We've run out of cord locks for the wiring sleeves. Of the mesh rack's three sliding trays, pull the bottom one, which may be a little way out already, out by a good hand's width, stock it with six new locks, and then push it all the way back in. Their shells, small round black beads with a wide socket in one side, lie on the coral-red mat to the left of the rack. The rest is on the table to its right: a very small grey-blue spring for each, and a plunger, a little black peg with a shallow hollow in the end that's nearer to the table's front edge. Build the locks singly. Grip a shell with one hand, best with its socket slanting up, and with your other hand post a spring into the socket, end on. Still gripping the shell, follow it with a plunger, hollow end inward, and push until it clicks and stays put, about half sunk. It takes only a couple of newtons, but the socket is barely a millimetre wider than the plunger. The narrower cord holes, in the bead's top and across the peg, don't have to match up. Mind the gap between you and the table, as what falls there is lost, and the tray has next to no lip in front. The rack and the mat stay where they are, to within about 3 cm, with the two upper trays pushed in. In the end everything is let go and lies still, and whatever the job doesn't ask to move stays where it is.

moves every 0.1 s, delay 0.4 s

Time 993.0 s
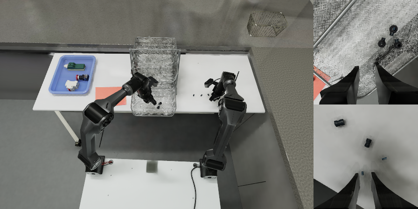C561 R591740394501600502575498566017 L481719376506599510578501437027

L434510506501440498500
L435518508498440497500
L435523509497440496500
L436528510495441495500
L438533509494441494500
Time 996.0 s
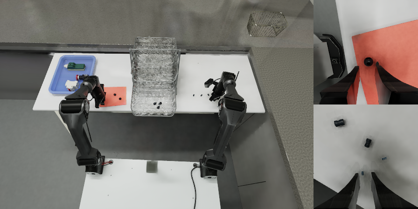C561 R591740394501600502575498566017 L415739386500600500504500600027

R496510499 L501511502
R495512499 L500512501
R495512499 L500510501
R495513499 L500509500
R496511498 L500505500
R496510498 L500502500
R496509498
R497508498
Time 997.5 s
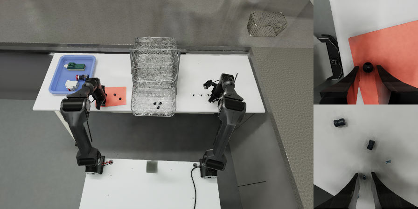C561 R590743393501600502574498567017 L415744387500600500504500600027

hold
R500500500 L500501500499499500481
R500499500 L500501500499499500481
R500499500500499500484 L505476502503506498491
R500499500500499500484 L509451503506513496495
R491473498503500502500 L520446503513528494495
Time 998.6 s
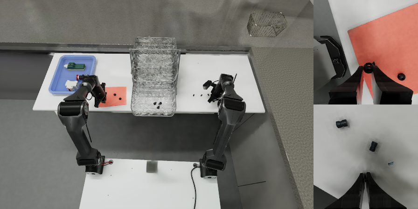C561 R589741393500600503574498567002 L419733386506600506521493598014

R497494498 L537466509535548506490
R497494499 L537465510537546509490
R498495499 L537464511539544513490
R498497500 L537464511540543515490
R474483494509503507499 L541463510541540520490
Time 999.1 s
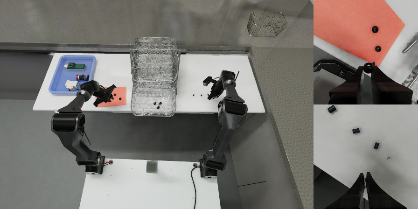C561 R586732392499600507574496567002 L433723383523593528576465554014

R450468487516506512499 L544462509542537523490
R433457485523507516499 L549463505542529522490
R426454489527508518499 L552465503541522520490
R427455490527507519499 L554468500537513508490
R452472497518506514499 L534472505527507500490
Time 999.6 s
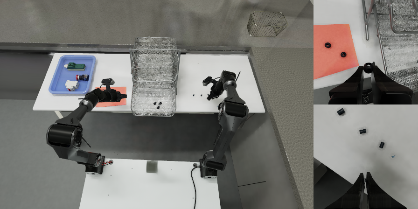C561 R581728389494599510576498565002 L450714381534579551594473478014

R454472498518506514499 L534472504525505490490
R446470497516504518499 L539471503521508479490
R458477501512503515499 L539471502517509479490
R452474502511502518499 L550470496513515471490
R442473502506498524499 L554471494506519466490
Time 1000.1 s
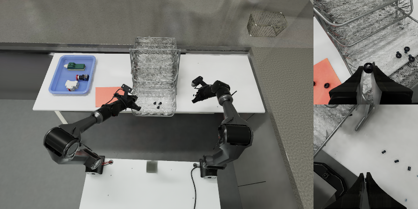C561 R554710381475588540581496558002 L469710376539562568585505447014

R426470501502493530499 L558470491499523460490
R421471502497487534499 L556470489491527461490
R421474503493484536499 L551469489485529463490
R425478504491483536499 L541468491487526470490
R430480504491483536499 L532469493489522477490
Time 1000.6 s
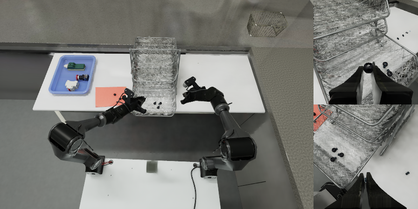C561 R532699377454573550580509560002 L483708373562543566576488436014

R453492499494489525499 L521471496494515483490
R474503495496494515499 L514473500497510486490
R489509494498498508499 L508474503501505489490
R494512494497499506499 L506474505503502490490
R494508497497500505499 L504473506504501490490
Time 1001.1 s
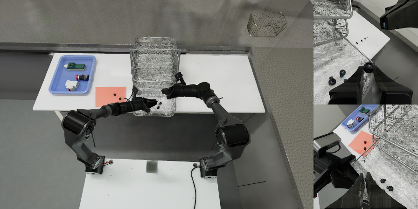C561 R503690376418548531553544572002 L499707367589530533545449426014

R495503501498500505499 L504473506505501490490
R495499503498500505499 L504473506505501491490
R495498503498500505499 L504474506505501491490
R495498503498500505499 L503478506504500492490
R494498502498500505499 L502484504503500494490
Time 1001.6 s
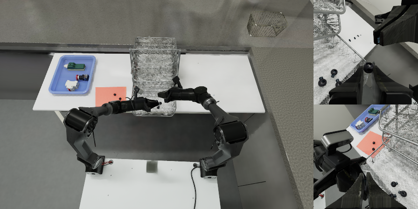C561 R500694373414543528548548573002 L500707366592529527539444427014

R495500502498499504499 L501491502502500497490
R497501500498499503499 L500495501
R498500499
R498498499
hold
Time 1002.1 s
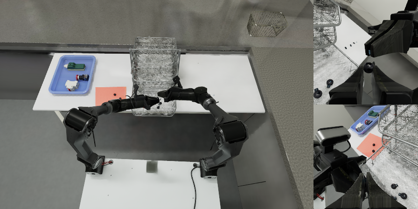C561 R500693374414541529548549573002 L501701367594521527534444425014

hold
hold
hold
hold
hold
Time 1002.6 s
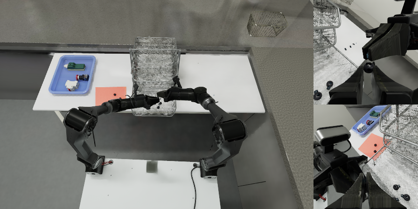C561 R499693374413539528546551572002 L501700368594520527534444425014

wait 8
R500502498
R499505497
R499507495
R500509494
R501507496
R502505498
R502503499
R502503500
R502503500
R502503500
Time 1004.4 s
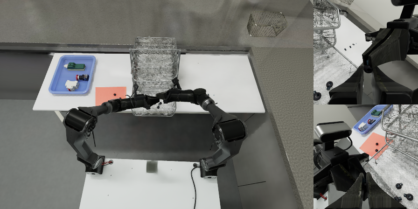C561 R498695373412539527545552572002 L501700368594520527534444425014

R501502500
hold
hold
hold
hold
hold
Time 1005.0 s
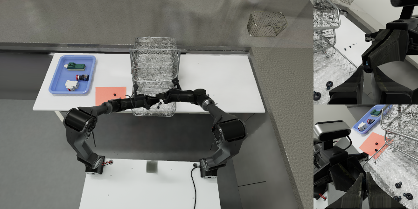C561 R498695373412539528546552572002 L501700368594520527534444424014

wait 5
R501499500
R501497500
R501499499
R501501497
R500501497
R500500498
hold
hold
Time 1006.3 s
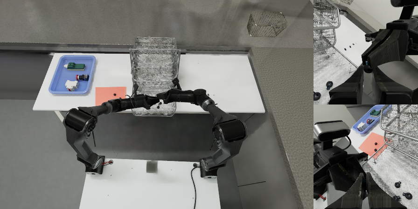C561 R499695373413539528546551572002 L501700368594520527534444424014

R499500498
R499500498
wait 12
R500500499500500500515
R500501500500500500515
R500501500500500500509
hold
hold
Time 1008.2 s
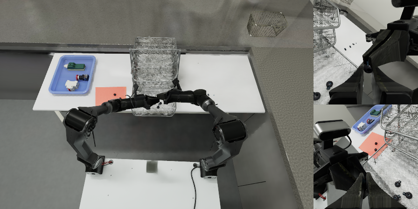C561 R499695372413539528546551572004 L501700368594521527534444424014

hold
R500496504
R500493506
R499486510
R499481514
R522491515503506488500
R547505516505513476500
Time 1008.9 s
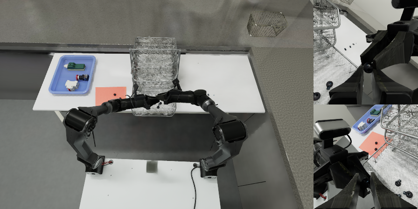C561 R499695372412539528546552572016 L501700368594520527534444425014

R566514517508519469500
R574515520510523467500
R579519524507526469500
R582522528503529471500
R582527535492534478500
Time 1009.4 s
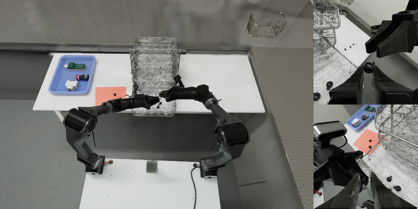C561 R506693374420551531555543572016 L501700368594520527534444425014

R581531541485538485500
R574532546478542492500
R567534547474543496500
R562535546475544496500
R562535545476545495500
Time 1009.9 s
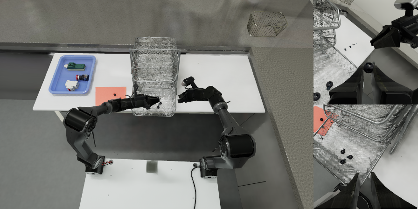C561 R534703377456578545585520549016 L501700368594520527534444425014

R561534544480546491500
R560532543483546489500
R554527538488540487500
R549521534493534486500
R538516527498524487500
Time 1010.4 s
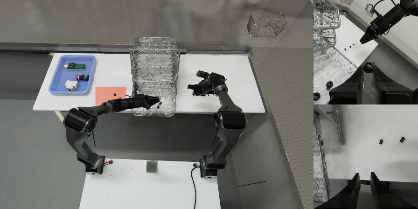C561 R556719390480596521596523484016 L501700368594520527534444425014

R530512523501517488500
R521510518503509491500
R516510516505505492500
R512508515506501493500
R510507516506500493500
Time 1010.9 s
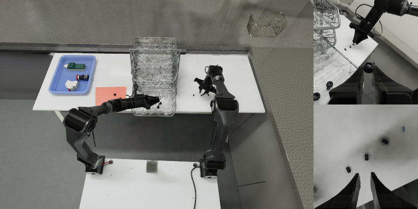C561 R571732400497600502578503437016 L501700368594520527534444425014

R510503516507499494500
R511500516508499494500
R511496517509498493500
R511494516509498493500
R512493515509499494500
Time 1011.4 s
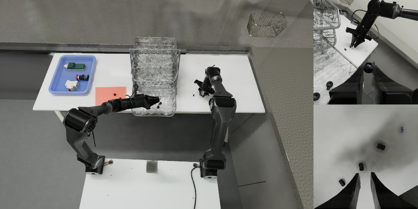C561 R572739400499600495573498432016 L501700368594520527534444425014

R513493515508499494500
R513493515508499494500
R513493515508499494500
R511494513508499495500
R508494511506499496500
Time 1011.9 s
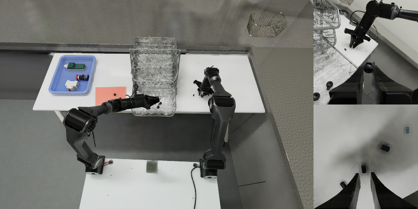C561 R571741400499600496573498432016 L501700368594520527534444425014

R505494507504500498500
R503495503
R501495502
R501496502
R501498501
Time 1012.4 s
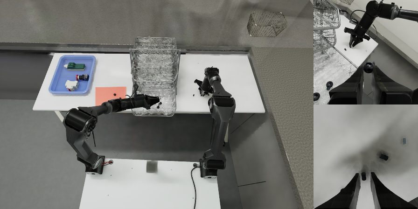C561 R574740403504600501574498433016 L501700368594520527534444425014

hold
hold
hold
hold
hold
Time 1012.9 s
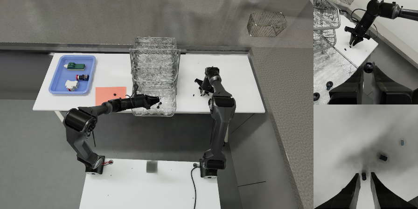C561 R574739404504600502574498433016 L501700368594520527534444425014

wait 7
R499504501500495500500
R498508501500491499500
R498511502500491500500
R498513500499494500500
R498515498498497500500
R497516497
R497514497
R497511497
R498510496
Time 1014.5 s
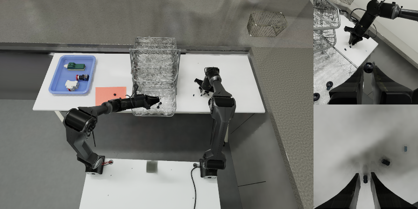C561 R574740405505600505578499438016 L501700368594520527534444425014

R498509496
R497509496
R497508497
R498507497
R498505498
R498502499
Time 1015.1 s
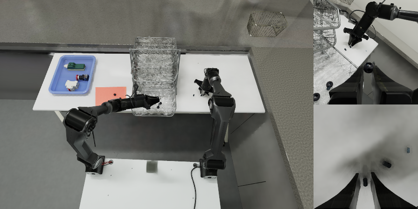C561 R574742405505600504578499438016 L501700368594520527534444425014

hold
hold
hold
R500501500
R500502500
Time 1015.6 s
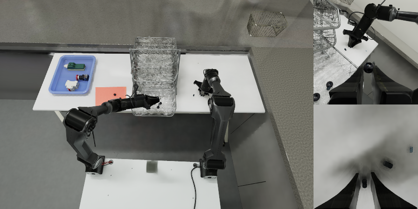C561 R574743404504600503579498438016 L501700368594520527534444425014

R500502500
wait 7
R500501500500500500490
R500501500500500500490
hold
R501501498
hold
hold
R495476495502495502506
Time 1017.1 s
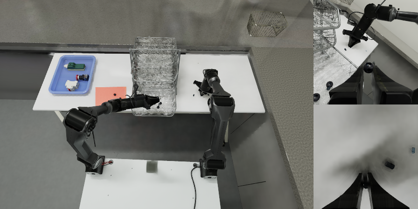C561 R574744405504600504579499439006 L501700368594520527534444425014

R489451491504489504500
R474440483511476508500
R461437477518465511500
R453445473523459510500
R450450476528458509500
R449451478532459506500
R448451479534461503500
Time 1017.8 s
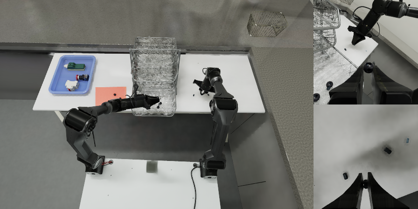C561 R568730398497599510591507458006 L501700368594520527534444425014

R450453482534465501500
R452456485533469501500
R447457488529472505500
R441457490524474509500
R431460494513476517500
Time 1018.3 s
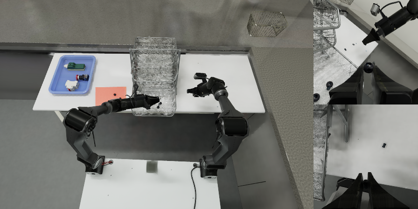C561 R551714386477591536597518515006 L501700368594520527534444425014

R424462497502478523500
R421465499492479528500
R420469500486479530500
R427473500485481528500
R435474499486482526500
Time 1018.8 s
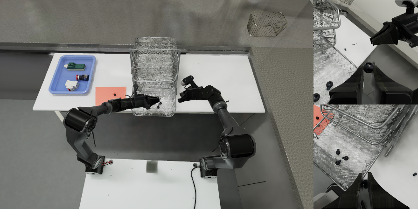C561 R526697378449573545577516562006 L501700368594520527534444425014

R456485495491488519500
R474495490494494514500
R485500490497498510500
R489501491498500508500
R490495496499501508500
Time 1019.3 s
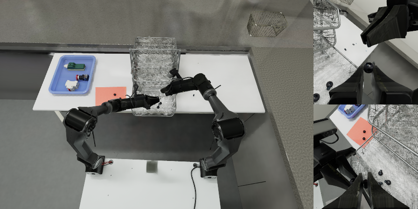C561 R503692378423561520553543573006 L501700368594520527534444425014

R490488499499501508500
R489484500499500508500
R489484500499500508500
R489484500499500508500
R489484500499500508500
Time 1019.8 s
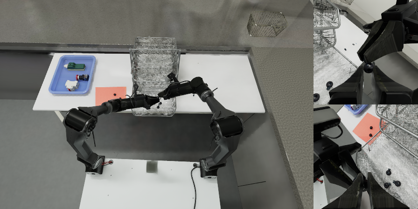C561 R501697375421560515550547573006 L501700368594520527534444424014

R490485499499500508500
R492488498498499506500
R494492497498499504500
R499497499
R501500501
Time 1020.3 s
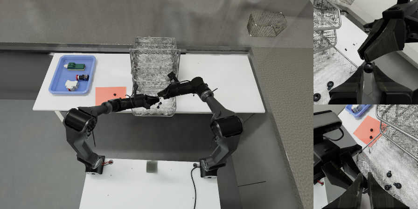C561 R500695375420557517549548573006 L501700368594520528535444425014

R501501502
hold
hold
R500499504
R500498507
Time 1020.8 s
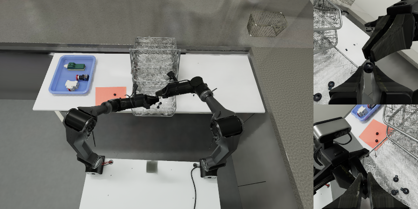C561 R498693374417554515546551573006 L501700368594520528535444425014

R500501505
R501506501
R502507500
R502507500
R502507500
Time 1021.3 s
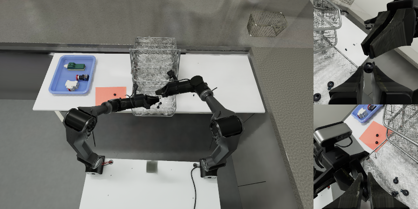C561 R497691375417553515546551573006 L501700368594520528534444425014

R502507500
R502507500
R502507500
R501506501
R501504501
R501503501
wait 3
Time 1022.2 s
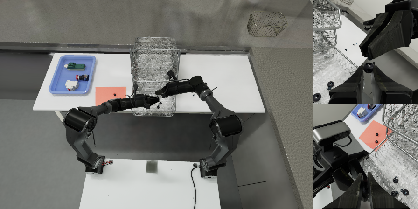C561 R497692375417553515546551573006 L501700368594520528534444425014

hold
R501502499
R502504498
R502505497
R501504497
R500502496
R500503495
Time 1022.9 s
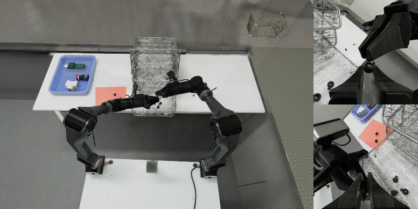C561 R497693375417554514546551572006 L501700368594520528534444425014

R499503495
R499503495
R498503495
R497503496
R497503496
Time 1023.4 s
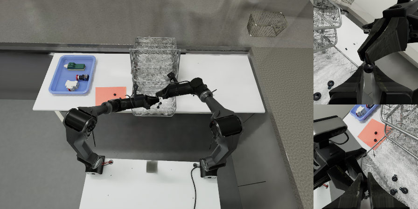C561 R498695375417553515546551572006 L501701368594521528535444425014

R496502497
R496502498
R496502499
R496502499
R495502499
R495502499
R496502498
R496503498
R496503498
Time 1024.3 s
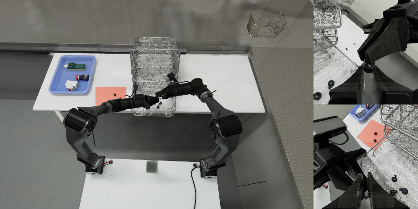C561 R498695375417553516547551572006 L501701368594521528535444425014

R496502498
R497502498 L502499499
R498503498 L502499499
R500502499 L502499498
R501502500 L502499499
R501502500 L502499499
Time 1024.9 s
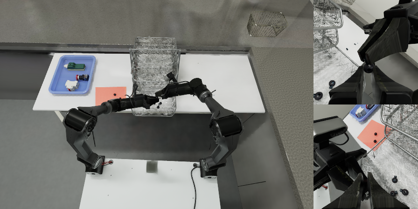C561 R497695375417553516547551572006 L500701368594521528535444425014

R501502500 L502499499
L501499499
L501499499
L501498499
L501499499
R502500498501500501500
R504500497
R504500497502502504500
R503499496503504506500 L500498499
R503499497505506508500 L499497500
R503499498506507509500 L499498501
R503499498506507509500 L499498501
R503499498506506510500 L499498501
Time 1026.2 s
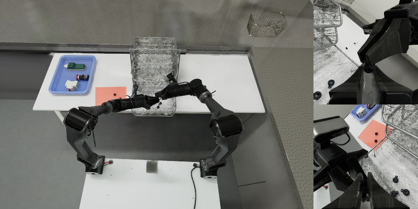C561 R497695374416551517546551573006 L501701368594521528535444425014

R503499498506506509500 L499498501
R503499497505505508500 L499498501
R503500497504504506500 L499498501
R503500497504504505500 L499498501
R502500497503502503500 L499498501
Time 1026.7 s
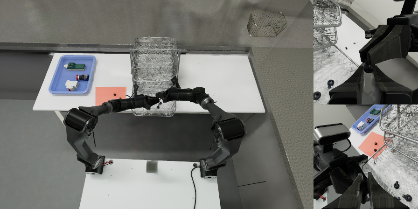C561 R498695374412539528546552572006 L501701368594521528535444425014

R502500497 L499498501
R501499498
R501499498
R501499498
R501499497
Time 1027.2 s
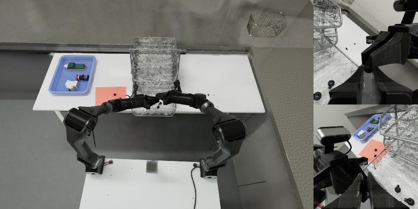C561 R498696373412531534546552572006 L501701368594521528535444425014

R501499498
hold
hold
hold
hold
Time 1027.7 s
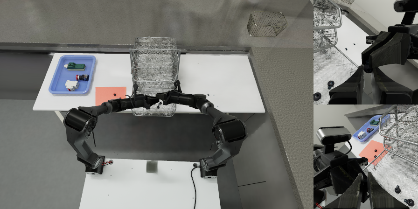C561 R498695373411531535546551572006 L501701368594521528535444425014

R500498500
R500498501500500500514
R500497502500500500511
R500495503500500501505 L499503501
R499493503 L499504501
R498489506 L499504501
R498485509 L499504501
R498479512 L499504501
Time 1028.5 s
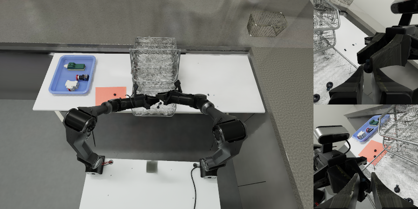C561 R499695373412531535547552572017 L501700368594520527534444424014

R497475515 L499506500
R521485515502505489500 L496513500505492513490
R546497514503510476500 L492520502512484524490
R564505512505515467500 L488528503515481535490
R569505512507518465500 L484533504514480541490
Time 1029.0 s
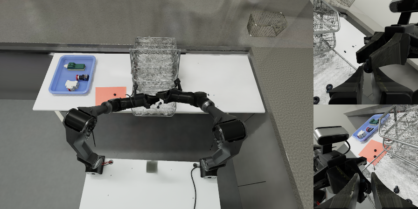C561 R499694375412533534547552572017 L501698368594519528533444424014

R574507514508519466500 L481536504508484545490
R579510516507521466500 L480537502503487547490
R584517518502520470500 L479531506499489543490
R559508518502516481500 L483524502496494534490
R560509519500515483500 L482526499491497536490
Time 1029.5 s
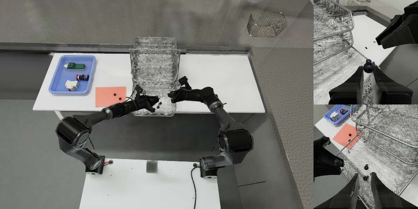C561 R518698376434561543570529566017 L499703369577540550562475426014

R566516519494514485500 L483533496482501538490
R580524521488515484500 L481536495476502540490
R584528521484514485500 L479537494470506537490
R585529520482513485500 L478536492466507533490
R584529519482512485500 L476536492468509526490
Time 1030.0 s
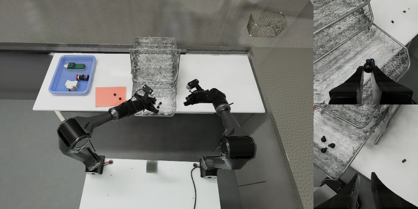C561 R544707376466582545585507552017 L494710371544570556576505435014

R584529518482511485500 L475536492470509521490
R575525517485509486500 L476538491478507516490
R567521515487508487500 L479539490485505513490
R549515513492505489500 L481531490491503511490
R536511511496503491500 L482523490494502509490
